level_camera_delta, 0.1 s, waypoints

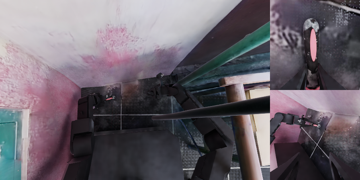R 129 892 134, -80 60 2, 56 73 40, 56. L -188 1117 99, 36 93 12, 30 1 -95, 20. Camera 1138, 4 99 16, 100 -4 0

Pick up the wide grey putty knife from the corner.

R500499501500500499499 L516479502500501501480
